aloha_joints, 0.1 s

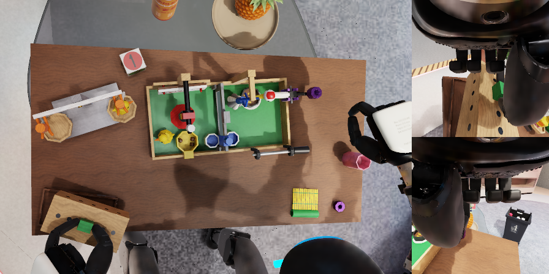R joints -25 -69 -35 12 -37 -38 14, 335 -261 306, 39 12 -91, -88 -24 -41, 0, tips -29 -91 196, -27 -105 209, -11 -72 124, 12 -75 124, 33 -86 130. L joints 40 41 3 -46 -26 9 49, 107 291 298, 62 -19 -76, 31 95 2, 25, tips 4 81 199, 4 124 206, 10 76 122, 32 81 120, 54 87 122. Camera 314 189 1016, -4 -18 -98, 3 -98 18
[0.692, 0.716, 0.048, -0.797, -0.456, 0.166, 0.860, 0.25, 0.004, 0.081, 0.199, 0.004, 0.124, 0.206, 0.010, 0.076, 0.122, 0.032, 0.081, 0.120, 0.054, 0.087, 0.122, -0.437, -1.213, -0.604, 0.212, -0.654, -0.670, 0.248, 0.00, -0.029, -0.091, 0.196, -0.027, -0.105, 0.209, -0.011, -0.072, 0.124, 0.012, -0.075, 0.124, 0.033, -0.086, 0.130]

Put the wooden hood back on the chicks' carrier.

[0.610, 0.695, 0.075, -0.753, -0.559, 0.255, 0.904, 0.00, 0.004, 0.081, 0.199, 0.004, 0.124, 0.206, 0.010, 0.076, 0.122, 0.032, 0.081, 0.120, 0.054, 0.087, 0.122, -0.437, -1.213, -0.604, 0.212, -0.654, -0.670, 0.248, 0.00, -0.029, -0.090, 0.197, -0.027, -0.105, 0.208, -0.011, -0.072, 0.124, 0.012, -0.075, 0.124, 0.033, -0.086, 0.130]
